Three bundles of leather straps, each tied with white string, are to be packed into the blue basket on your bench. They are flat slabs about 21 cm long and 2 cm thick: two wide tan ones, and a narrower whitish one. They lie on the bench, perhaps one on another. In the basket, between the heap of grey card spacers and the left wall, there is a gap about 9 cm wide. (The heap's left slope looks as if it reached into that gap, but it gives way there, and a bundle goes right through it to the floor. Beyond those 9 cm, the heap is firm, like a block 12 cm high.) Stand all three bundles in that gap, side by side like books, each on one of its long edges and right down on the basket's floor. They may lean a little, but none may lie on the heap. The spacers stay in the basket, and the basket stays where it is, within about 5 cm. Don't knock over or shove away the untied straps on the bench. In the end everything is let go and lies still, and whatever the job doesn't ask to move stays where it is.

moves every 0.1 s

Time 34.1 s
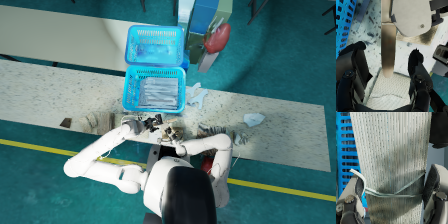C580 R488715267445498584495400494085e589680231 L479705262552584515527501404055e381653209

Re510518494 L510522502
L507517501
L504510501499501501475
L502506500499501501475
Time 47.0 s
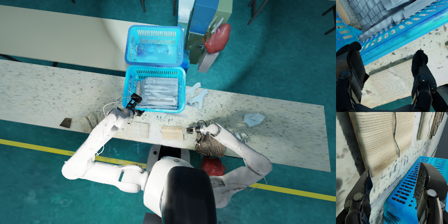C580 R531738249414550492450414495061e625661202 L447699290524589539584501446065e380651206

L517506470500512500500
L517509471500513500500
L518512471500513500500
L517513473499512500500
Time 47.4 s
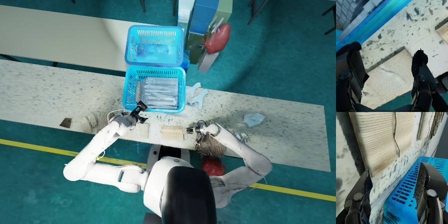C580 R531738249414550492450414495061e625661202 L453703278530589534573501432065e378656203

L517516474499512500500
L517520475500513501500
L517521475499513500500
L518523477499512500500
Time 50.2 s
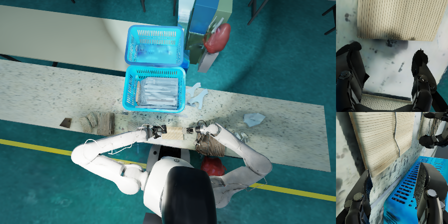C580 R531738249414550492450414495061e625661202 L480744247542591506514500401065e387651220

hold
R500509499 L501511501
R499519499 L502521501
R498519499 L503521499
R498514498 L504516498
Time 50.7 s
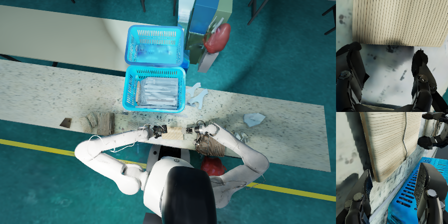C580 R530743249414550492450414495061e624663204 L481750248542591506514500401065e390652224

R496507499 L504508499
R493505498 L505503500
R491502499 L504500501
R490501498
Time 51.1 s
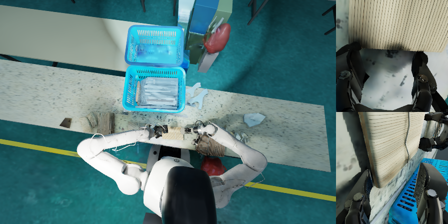C580 R528745249414551493450414495061e623664206 L482752248542591506514501401065e392652227

R489500498
R489499497
R487497497
R485497496
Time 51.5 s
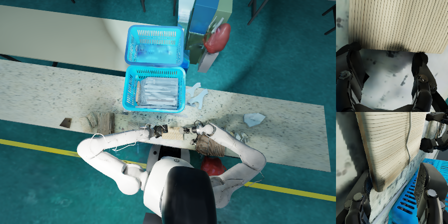C580 R525745249415552494448414496061e622664207 L482752248541591506514501401066e392652227

R481497495
R480497494 L502499499
R478489494 L502499499
R477480496 L502499499
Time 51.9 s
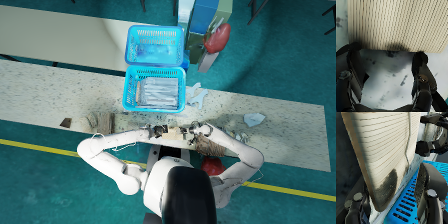C580 R519745248415552493449414496061e620664210 L482752248541591506514500401066e392652227

R474473495 L502499499
R474473494e496495503 L502499500
R484484496500499501460e499499501
R493493498500500501460
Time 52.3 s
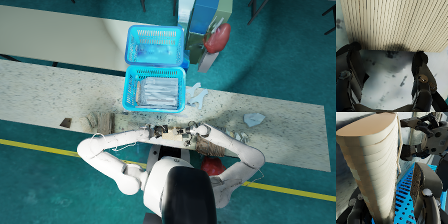C580 R511736247414551493449414495039e618661211 L482752248542591506514500401066e392652227

R499500499499500500460
R499499499500500500470
R499499499500500500479
R499499499500500501479
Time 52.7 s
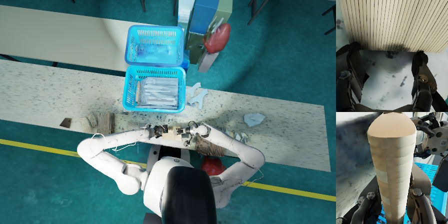C580 R511736247414551493449414496022e619661211 L482752248542591506514500401066e391652226

R499499499500499501480
R501493499498501503490 L497485500500500498488
R502486499495502504490 L495470500500501497488
R502488500497502504490 L495476502501500498492
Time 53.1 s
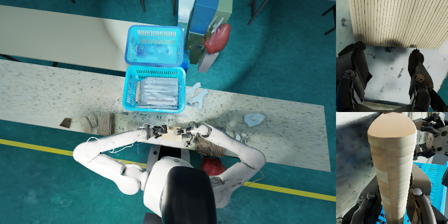C580 R511734246413548492452412500022e620662209 L481745247544590505513499401055e387652220

R504482502496503506490 L494468503502501497500
R507474502492505509490 L491455501501502496500
R508474504491505510490 L492451505502501495500
R507479504493505509490 L494457505503500496500
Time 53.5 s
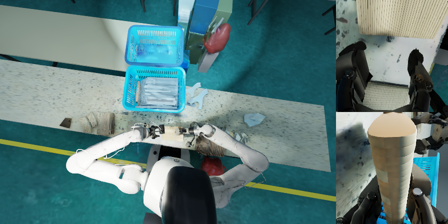C580 R513725247407537493462408512022e623663205 L478730247549587504511499401054e381655209

R507483505493505508490 L494462504502500497500
R504489503496503505490 L497477503
R504490504496502504490 L497477504502501498500
R506487505494503506490 L496469502501501497500
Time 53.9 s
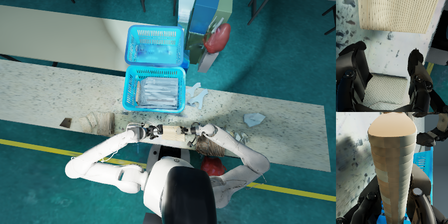C580 R515721247405529494470407521022e625664203 L477718247552585503509499400054e378658204

R508486506493505508490e508509490 L496462505502501496500
R508487506493505508490e508510490 L500462505502501495500
R508487505493504508490 L504463505502501495500
R507486506493504508490 L506464505502501495500
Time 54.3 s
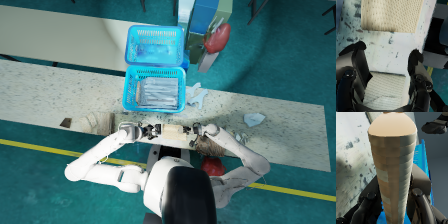C580 R518716249402518497482407532022e627667200 L478703247559581503507499400054e378658202

R505491504480506504490 L518475505502502495500
R502496502467506500490 L528486505502502495500
R501497500467505500490 L528493503501502496500
R500497500481503501490 L516497503
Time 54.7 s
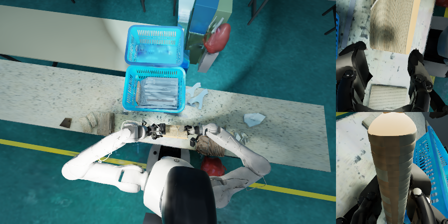C580 R519714250401515499488427567022e628667199 L489697248565576502504500400054e381651207

R500499501481503500490 L513501503500501499500
R500499500475503499490 L515502503500501498500
R500498501477503500490e502505498 L514504502
R500498501481503500490e502506497 L511503502500500499500
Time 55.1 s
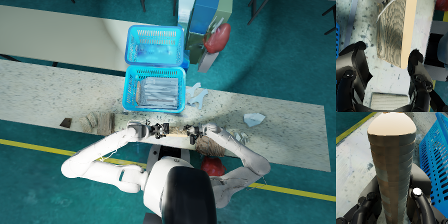C580 R518715250401516497490452587022e628667199 L495697249567574501502500400054e383646210

R501497502485503501490 L508503502
R501497501492502501490 L504502502
R501498501488503500490 L503502502
R501498500482503500490 L504501502500500499500
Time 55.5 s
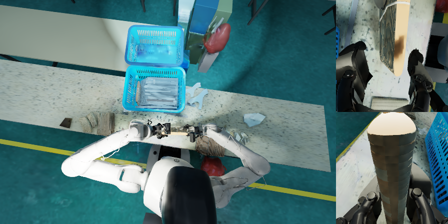C580 R519715250401515498494471595022e628668199 L497698249568574501502500400054e385644212

R501497501482503500490 L505502502
R500498501483503500490 L504502502
R500498501483502500490 L504502502
R500498500484502500490 L504501502
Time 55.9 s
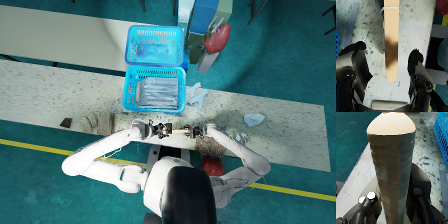C580 R519715250401515498498496600022e628667200 L500698249568573501502500400054e386643214

R500498501492501500490 L502501502
R500498500
R500497500 L499501501
R500497501
R500497501
R500498500e502504498
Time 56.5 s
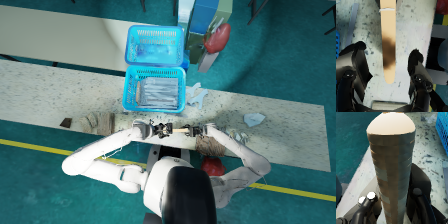C580 R519714251401515498498500600022e627666200 L500698249568573501502500400054e387643214

Re502504498
hold
hold
hold
L507508501
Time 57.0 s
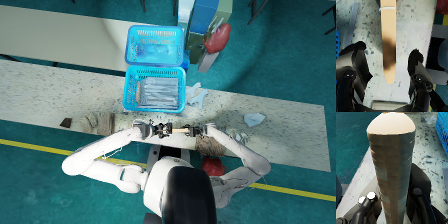C580 R519714251401515498498500600022e628667200 L500698249568573501502500400054e387643214

L515516501
L517519499
L514517498
L509510499500501500476
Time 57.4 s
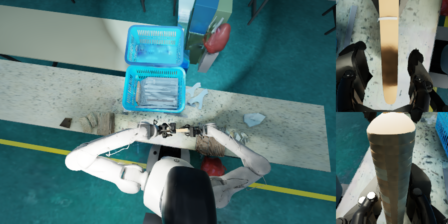C580 R519714251401515498498500600022e628667200 L506705250568573502502500400050e392640220

L505505499500501499476
L502501500500500499460
L501500500500500500467
L500500500500500500479
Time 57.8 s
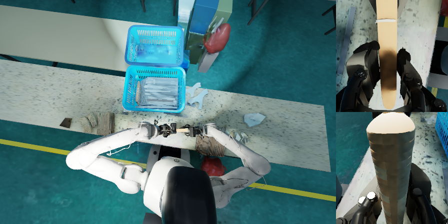C580 R519714251401515498498500600022e628667199 L507705250568573501502500400022e392640221

L500500500500500500479
L500500500500500500479
R501500500500500500534
R502500500500500500534
R512499501500500500527 L499496502500498500490
R521498501500500500508e506495489 L498491505500497500490
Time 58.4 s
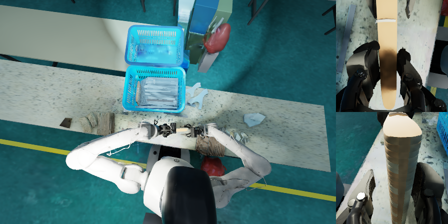C580 R521713250401514497497500600053e629667198 L506706250568574502503499400022e392640221

R531498504e509495483 L494483509499495500490
R536498503 L491477513499492500490
R536498504 L492475514500492499490
R513502503504501498507 L490472516500490500490
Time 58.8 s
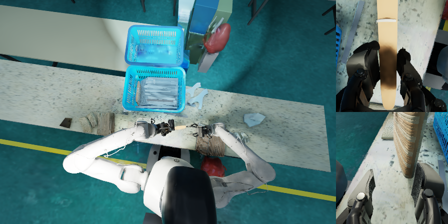C580 R533711251401514498498499600054e632666192 L502698254566575506514496401022e390640217

R492506503508499497507 L487468519500488500490
R482507499509497497505 L487465520500488500490
R487506499505498498500 L492475513500492499490
R487506499506497498500 L491477514500492499490
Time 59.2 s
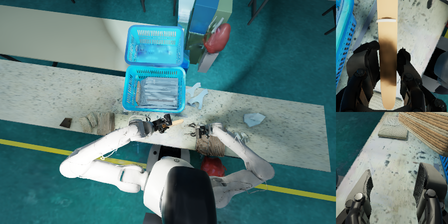C580 R528713251402518497495489599060e630666194 L498689260564576514528495404022e388639213

R483508500509497498500 L486475517499489500490
R480508499509497498500 L484469523499487500490
R480508498509497497500e491496515 L482472524499487500490
R479509499510496497500e490497516 L480476526499487500490
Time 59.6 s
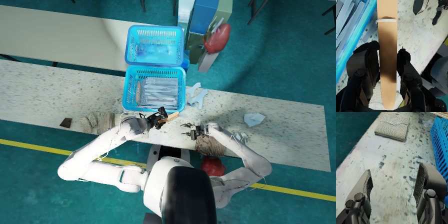C580 R520715251402521496491475596060e628666199 L491680268559577523544492411022e387638211

R481509499509496497500 L481479523499488500490
R481508500509497497500 L480484525499488500490
R480508500510497497500 L477488527499487501490
R480508498509497497500 L477491528498487501490
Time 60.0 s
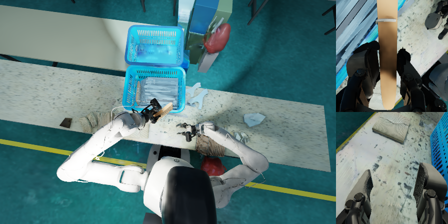C580 R513717251403525495485462592060e624665205 L482675278553579531560491420022e387637210

R481509499509497497500 L477494528498488500490
R481509499509497498500 L476497528499488500490
R481509500509497498500 L475500529498487501490
R488507500506498498500 L484500519499492500490
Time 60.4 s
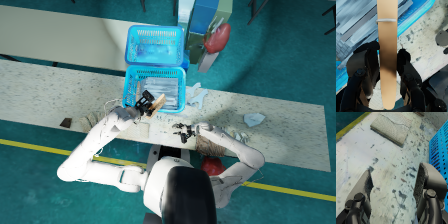C580 R505720251404528494481452586060e620666209 L473675289547581537572489432022e388636211

R488506500506498498500 L484500519499492500490
R485507501508498497500 L479500524499490501490
R481508500509497497500e490507511 L474500530498488501490
R488506500506498498500e494507507 L484500519499492500490
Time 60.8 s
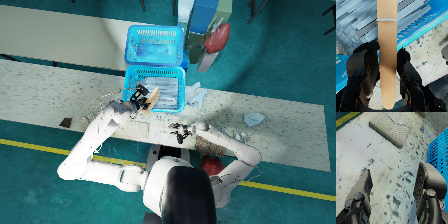C580 R500721251405531494477444580060e618666213 L466675297541582540580489441022e389636212

R487506501506498499500 L484500519499492500490
R484508502508498498500 L480500523498490501490
R481508500509497497500 L474501529498487501490
R488506500506498498500 L483500519499492501490
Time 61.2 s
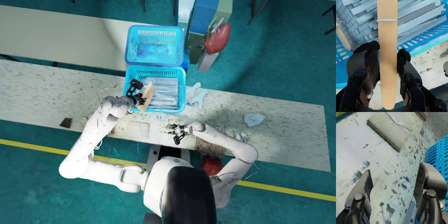C580 R493723251406534494472437572060e614667217 L457676306534584543588488454022e392634215

R488506501506498498500 L483500519499492501490
R485508502509498497500 L480500524499490501490
R481508501510497497500 L475501529498488501490
R488505500506498498500 L484500519499492500490
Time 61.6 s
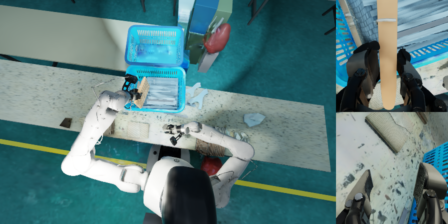C580 R488725251407537495468430564060e609667220 L449677315527585545594489466022e395632218

R488506501506499499500e492506506 L483500519499492500490
R484507502508498498500e489506508 L480500524498490500490
R480508500509497498500 L474501529498488501490
R487505501506499499500 L484500519499492501490
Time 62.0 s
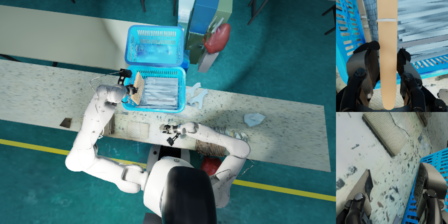C580 R482727251408540496465424555060e605669223 L441678324520586546597489479022e399632223

R488506500506499498500 L484506517499492501490
R484507501509498497500 L482511521499491500490
R480507500510496497500 L476514526498489501490
R488505501506498499500 L486508516499493501490
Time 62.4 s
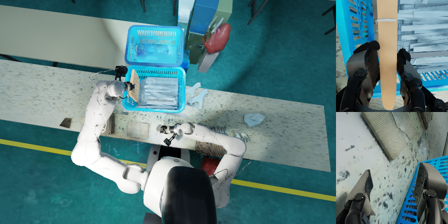C580 R476729251410543497461420545060e600668226 L434682332513588546599490492022e403633228

R488505502506499499500 L495516507500497500490
R485507502508498498500 L499527504
R481508500509497497500 L497537503499499500490
R488506501506499498500 L498524501
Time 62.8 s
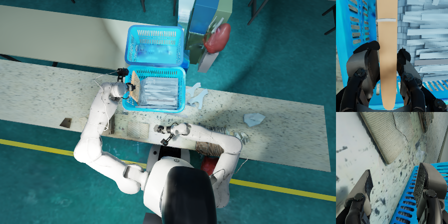C580 R470731251411545499458417536060e594668229 L433693334512588546599490494022e402636229

R487505501506498499500 L501523500
R484506502509498498500 L503528501
R481508501510497497500 L504537499
R488505500506498498500e489505504 L502525499
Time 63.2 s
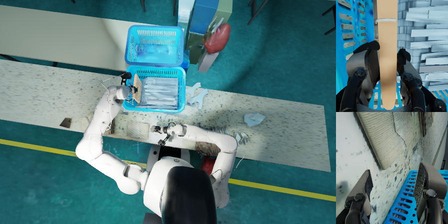C580 R464733251412547501455415525060e588668231 L434704334512588546599490494022e401639231

R488506502506499499500e490506503 L501524500
R484506502508498499500 L501529502
R483507500509497498500 L501534499
R488506500506499498500 L500525499
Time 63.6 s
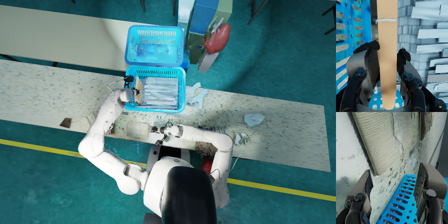C580 R458734252413548503453413515060e583669233 L434715334511588546599490494022e400643232

R491506502505499498500 L500518500
R491505502505499499500 L501516501
R492505502505499499500 L501515500
R494504501504499499500 L501512500
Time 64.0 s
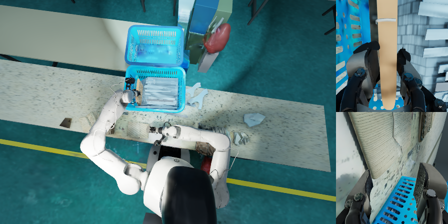C580 R455735252413549505451413509060e580669233 L434722334511588546599490494022e400645233

R495504501503500499500 L501509501
R496504501 L501507501
R497503501502500499500 L501506501
R497503502 L501504501
